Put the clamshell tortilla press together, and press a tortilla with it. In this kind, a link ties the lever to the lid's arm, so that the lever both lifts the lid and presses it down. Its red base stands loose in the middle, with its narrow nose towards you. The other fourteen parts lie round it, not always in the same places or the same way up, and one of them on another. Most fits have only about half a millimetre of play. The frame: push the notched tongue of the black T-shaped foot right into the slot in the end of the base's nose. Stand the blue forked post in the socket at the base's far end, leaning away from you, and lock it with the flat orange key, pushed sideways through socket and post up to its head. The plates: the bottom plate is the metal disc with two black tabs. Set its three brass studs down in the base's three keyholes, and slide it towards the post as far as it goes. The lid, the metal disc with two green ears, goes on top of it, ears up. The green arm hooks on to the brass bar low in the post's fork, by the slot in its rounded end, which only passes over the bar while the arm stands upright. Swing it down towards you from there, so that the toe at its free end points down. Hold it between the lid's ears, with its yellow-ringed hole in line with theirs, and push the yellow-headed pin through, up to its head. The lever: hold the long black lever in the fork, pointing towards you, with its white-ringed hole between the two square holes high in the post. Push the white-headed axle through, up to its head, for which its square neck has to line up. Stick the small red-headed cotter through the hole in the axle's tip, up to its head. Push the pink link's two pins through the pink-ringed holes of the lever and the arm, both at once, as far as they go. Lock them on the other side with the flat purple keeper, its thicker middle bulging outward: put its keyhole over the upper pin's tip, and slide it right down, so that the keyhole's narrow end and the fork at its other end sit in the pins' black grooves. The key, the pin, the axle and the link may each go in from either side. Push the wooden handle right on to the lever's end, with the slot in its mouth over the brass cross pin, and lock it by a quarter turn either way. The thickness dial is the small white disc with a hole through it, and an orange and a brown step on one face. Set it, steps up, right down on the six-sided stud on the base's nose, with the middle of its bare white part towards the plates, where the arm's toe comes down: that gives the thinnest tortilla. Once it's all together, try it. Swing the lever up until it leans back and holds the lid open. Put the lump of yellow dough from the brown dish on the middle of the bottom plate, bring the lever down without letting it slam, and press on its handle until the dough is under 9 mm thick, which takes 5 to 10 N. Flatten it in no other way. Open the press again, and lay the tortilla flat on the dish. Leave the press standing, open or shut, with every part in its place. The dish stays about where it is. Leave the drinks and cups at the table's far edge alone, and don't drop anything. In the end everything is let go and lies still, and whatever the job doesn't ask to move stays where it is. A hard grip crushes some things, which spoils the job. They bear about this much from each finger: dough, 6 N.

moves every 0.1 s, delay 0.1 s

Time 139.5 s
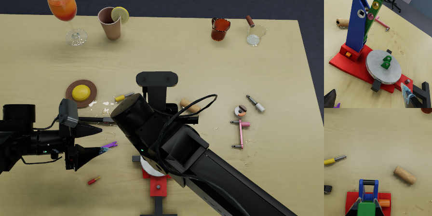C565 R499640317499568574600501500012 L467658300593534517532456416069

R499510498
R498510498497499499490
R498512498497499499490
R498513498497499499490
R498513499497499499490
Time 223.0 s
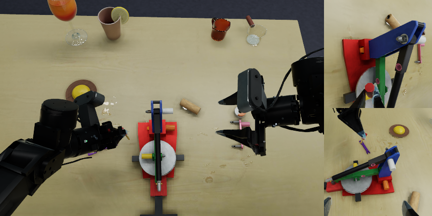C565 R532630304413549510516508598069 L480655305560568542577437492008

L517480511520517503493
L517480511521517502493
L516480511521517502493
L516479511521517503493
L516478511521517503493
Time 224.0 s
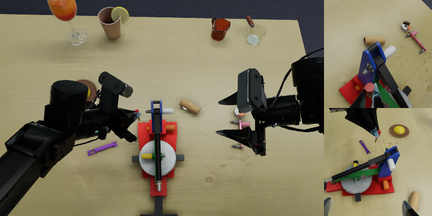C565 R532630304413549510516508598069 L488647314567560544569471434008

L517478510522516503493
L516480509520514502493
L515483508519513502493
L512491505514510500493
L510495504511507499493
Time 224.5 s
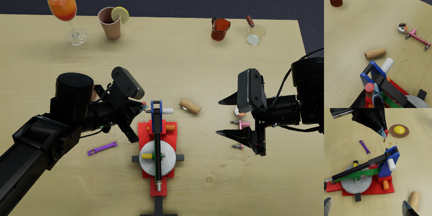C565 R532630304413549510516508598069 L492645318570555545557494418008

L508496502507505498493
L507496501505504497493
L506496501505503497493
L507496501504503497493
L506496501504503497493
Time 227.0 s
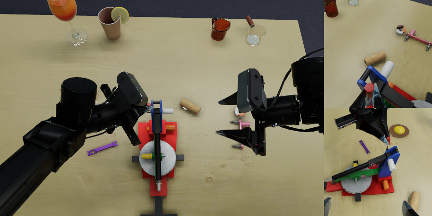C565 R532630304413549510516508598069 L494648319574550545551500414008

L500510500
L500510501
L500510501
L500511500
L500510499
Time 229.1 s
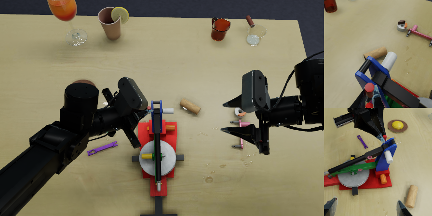C565 R536635306414550511517507598049 L494653319574550545552500414008

R522526507501499495494 L498500500500500500514
R524526508502498495500 L498500500500500500514
R525527509502498494500 L499500499500500500511
R526529508501498494500 L499497499
R526529508501497495500 L497495499
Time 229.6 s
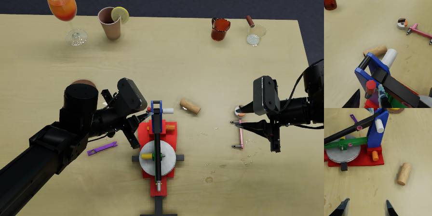C565 R547646311417555511516504599035 L493654319574551544552499415019

R525528507500497495500 L497495499
R526529507500497495500 L494494497
R526529508500497496500 L491493495
R525528507500497496500 L490492495
R526528506500496496500 L489491494
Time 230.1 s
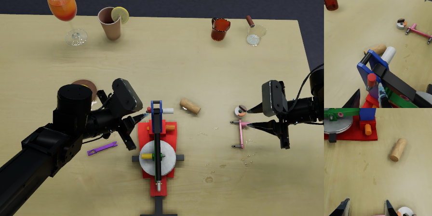C565 R558659316420559509512502599035 L491652317574550545552499415019

R526528506500496497500 L488492492
R524528505499496497500 L488491492
R525528505499496497500 L491495491497500499510
R526528506500495498500 L495499490494499497510
R524528505499495498500 L497500490493499497507
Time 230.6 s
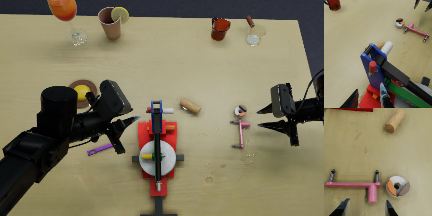C565 R569671321421561506508500600035 L486649314574550544552497415025

R515518500498497499500 L501504490490497494500
R505507496 L504507488486496492500
R500500496 L507509486483495491500
R500501497 L509508486483495491500
R500501497 L509508487483494491500
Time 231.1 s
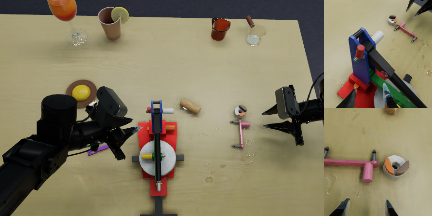C565 R574676322421562504505500600035 L486653308577551539556475421029

R500501497 L509508487483494491500
R500501498 L508508487483494491500
L508507487483495491500
L508507487482495491500
L509508487482495492500
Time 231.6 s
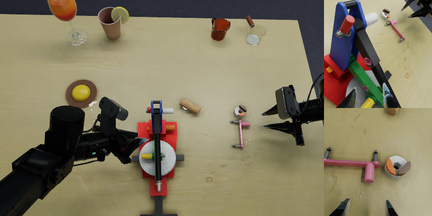C565 R574676322421562503505500600035 L490658301580551532558447438029

L506505492488496495500
L506505493490497495500
L506505493490497495500
L506506492489497495500
L504504496493498497500
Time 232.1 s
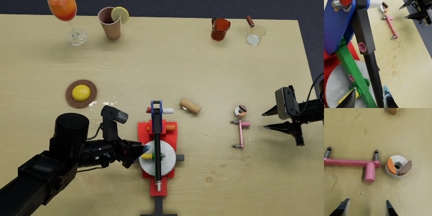C565 R574676322422562503505501600035 L492660296582550528557432454029

L504504496494499498500
L504504496493498498500
L504505495492498497500
L504506495492498497500
L504505495493498497500
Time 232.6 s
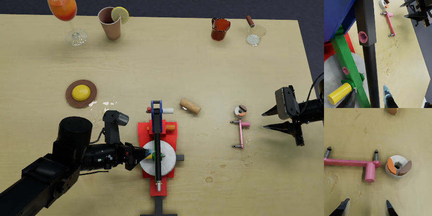C565 R574676322422562503505501600035 L494662294583549525555425464029

L503503497496499498500
L502501499
hold
hold
hold
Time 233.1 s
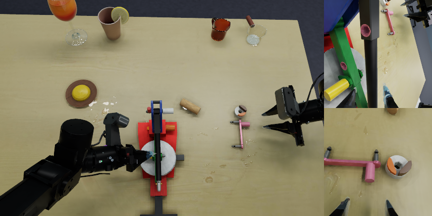C565 R574676322422562503505501600035 L494663293584549524554422469029

hold
hold
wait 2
R492507500
R485512501
R485511502
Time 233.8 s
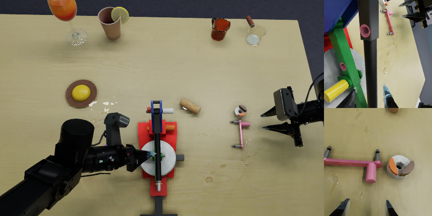C565 R573679321421562502504502600035 L495663293584549524554422469029

R488506504
R490504504
R491503504
R492501504
R493500504
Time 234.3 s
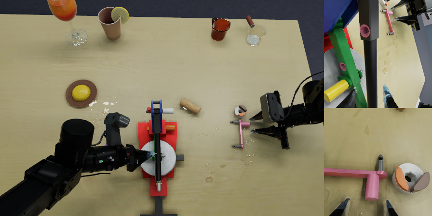C565 R567684321422563501503502600035 L495663293584549524554422469029

R494500503
R493500503
R493500503
R493501502
R496501502
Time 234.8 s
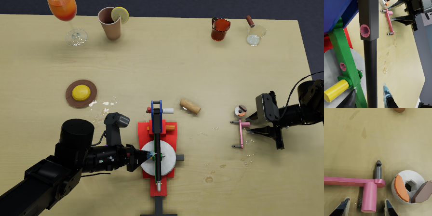C565 R564685322422562502504501600035 L495663293584549524554422469029

R498500501
hold
hold
hold
R500501500500500499466
R500501500501500499466
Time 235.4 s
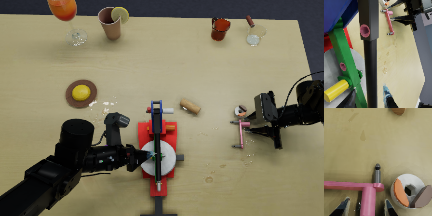C565 R564685322421562503504501600028 L495663293584549524554422469029

R501500500501500499479
R501501501501500499488
R501501501500499499488
R501501500500499499488
hold
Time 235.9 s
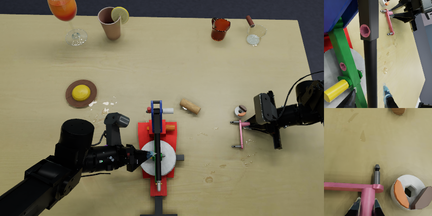C565 R563685322422562503504500600013 L495663293584549524554422469029

hold
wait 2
R500496499
R500490500
R498482499501500500490
R496474499502500501490
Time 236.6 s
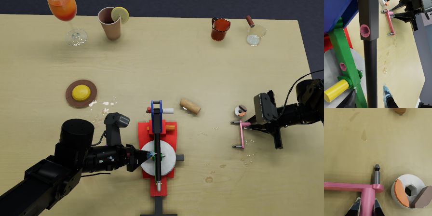C565 R564684322423563502503501600013 L495663293584549524554422469029

R490472497507500500490
R485474494511499499490
R478479494517498498490
R475482494520498498490
R472482495522498499490
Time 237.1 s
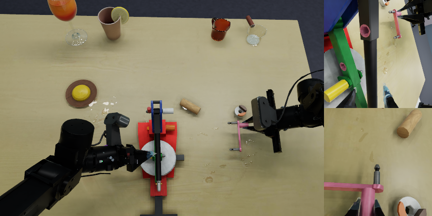C565 R558676317424565509500486599013 L495663293584549524554422469029

R472481496523498499490
R471479498523498500490
R471479499523498501490
R471480500523498502490
R470480501523497503490
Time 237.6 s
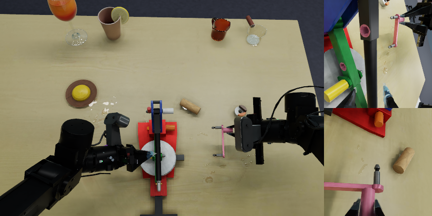C565 R545670312425560526495455589013 L495663293584549524554422469029

R470480502523497504490
R471480503523497504490
R472481503523497505490
R472481504523497506490
R474481503523496507490
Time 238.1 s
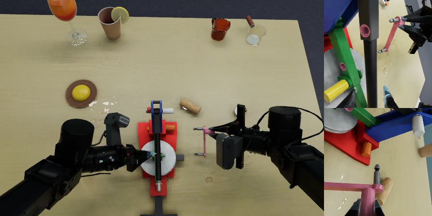C565 R532666310420546538493429570013 L495663293584549524554422469029

R475480502523496507490
R477481500522496507490
R478484498519496507490
R486487500513497505490
R489488500510498504490
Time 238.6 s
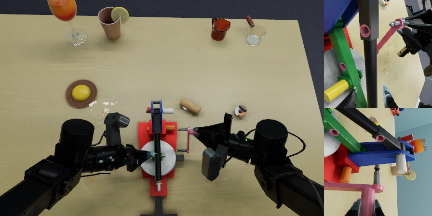C565 R522662309414527544496412547013 L495663293584549524554422469029

R489490500508499504490
R488492499506499504490
R492492500504499503490
R494492501503500502490
R493493501
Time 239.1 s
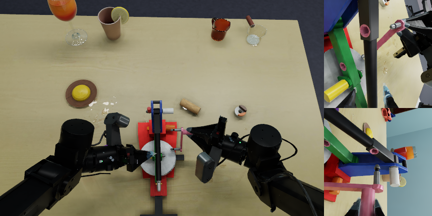C565 R518660308413521544498408540013 L495663293584549524554422469029

R491494501
R491494501
R492493502
R495492502502499502490
R497493502502499502490
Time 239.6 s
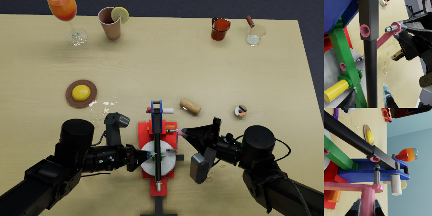C565 R514661308413521544498408540013 L495663293584549524554422469029

R498493502502500502490
R498493501502500502490
R499492501502500502490
R499493501
R499494501
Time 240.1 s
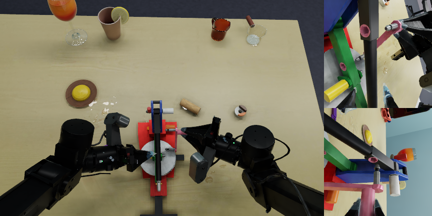C565 R514660308413520545499408539013 L495663293584549524554422469029

R499496500
R499497500
R499498500
hold
hold
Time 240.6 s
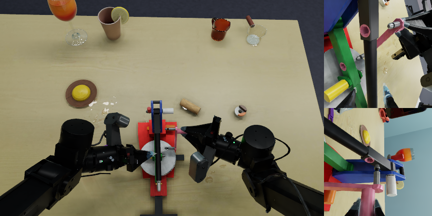C565 R514659309413519545500408539013 L495663293584549524554422469029

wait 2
R499499500 L506504502500501499500
R498499500500499500490 L511507503499501498500
R497499500 L513506503
R498500500 L511501504500500497500
R499502500 L509500505
R500502500 L507501505
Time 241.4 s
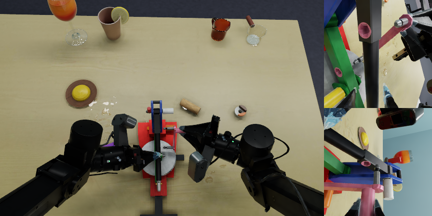C565 R513658309412518544500407538013 L499667294585547522552420469029

R500502500 L507501504
R500503500 L507501504
R500503500 L507502505
R500502500 L504500505
L501499504
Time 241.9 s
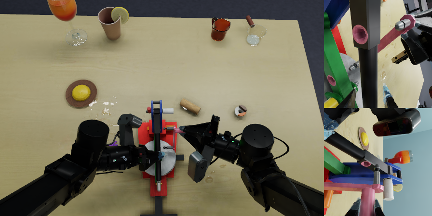C565 R513658309412518544500407538013 L502668294586546521551420468029

L500499504
L500499504
L500499504
L499499504
L500499503
